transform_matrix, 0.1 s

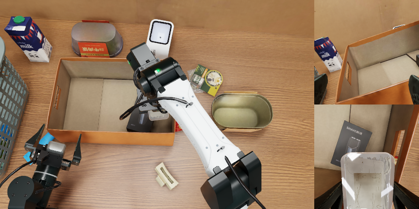R 346 -28 193, 15 2 -99, 19 -98 1, 58. L 242 230 189, 99 -13 -10, -15 -95 -28, 94. Camera 64 -44 923, 36 2 -93, 6 -100 0
right matrix: 0.970 0.189 0.151 0.346 0.188 -0.982 0.022 -0.028 0.153 0.007 -0.988 0.193; gripper: 0.058
left matrix: 0.060 -0.151 0.987 0.242 -0.295 -0.947 -0.127 0.230 0.954 -0.283 -0.101 0.189; gripper: 0.094

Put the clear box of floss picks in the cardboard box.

right matrix: 0.884 0.437 0.164 0.363 0.428 -0.900 0.087 0.015 0.186 -0.007 -0.983 0.182; gripper: 0.052
left matrix: 0.059 -0.150 0.987 0.242 -0.295 -0.947 -0.127 0.230 0.954 -0.284 -0.100 0.189
